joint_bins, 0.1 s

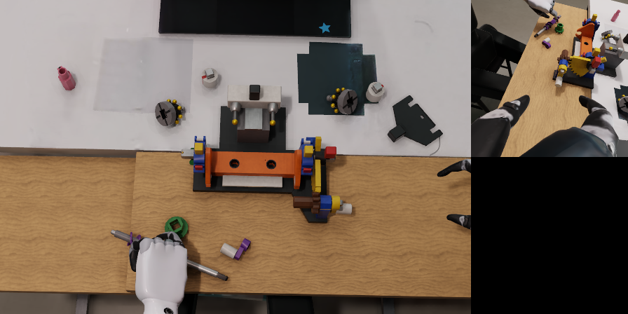R joints -33 -61 23 17 18 -25 38, 428 -298 187, -14 82 -56, 96 26 14, 57, tips 11 85 165, 13 159 178, -5 101 117, -19 108 113, -38 117 111. L joints -9 16 -54 -30 135 25 -68, 338 148 35, 41 44 -80, 90 -34 28, 30, tips 10 102 158, 11 157 162, 26 112 111, 34 109 111, 57 108 108. Camera 119 -9 1117, 35 3 -94, 10 -100 0

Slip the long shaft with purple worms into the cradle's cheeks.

128 128 127 128 128 128 129 251 128 128 128 128 128 128 128 128 128 128 128 128 128 128 128 129 128 129 127 128 127 131 141 128 128 128 128 128 128 128 128 128 128 128 128 128 128 128
